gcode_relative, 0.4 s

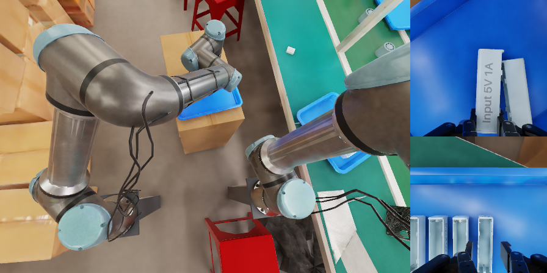R 257 -667 74, 0 1 -100, 92 40 0, 42. L 591 -126 -32, -1 1 -100, 44 90 0, 27. Camera 68 -3 764, 27 -9 -96, -11 -99 6

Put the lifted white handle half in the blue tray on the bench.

T1 G91 G1 X27.7 Y46.0 Z6.0 A4.5 B-0.7 C6.7 S43.9
T2 G91 G1 X-18.8 Y-7.5 Z31.0 A-5.7 B-2.6 C-20.8 S0.0
